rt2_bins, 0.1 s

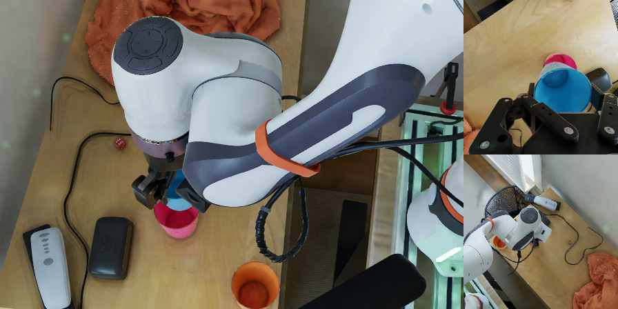R 449 75 180, 1 -2 -100, 41 91 -2, 77. Camera 298 394 967, 9 -43 -90, -98 -21 0

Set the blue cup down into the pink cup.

0 128 128 128 128 128 128 101
